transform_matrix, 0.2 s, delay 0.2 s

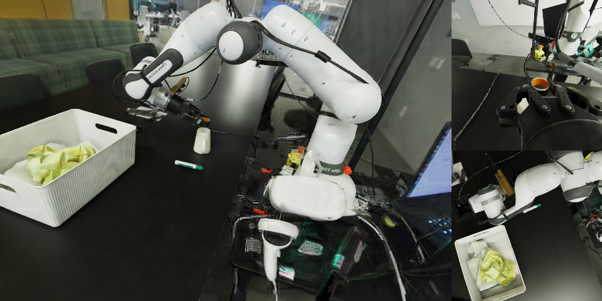R 457 -170 167, -91 -22 -36, -24 97 1, 48. Camera 170 660 575, 18 -83 -53, -95 -29 14
matrix: -0.352 -0.235 -0.906 0.457 -0.094 0.972 -0.216 -0.170 0.931 0.009 -0.365 0.167; gripper: 0.048

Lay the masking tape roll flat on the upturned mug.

matrix: -0.296 -0.247 -0.923 0.465 -0.077 0.969 -0.235 -0.200 0.952 0.002 -0.305 0.138; gripper: 0.008
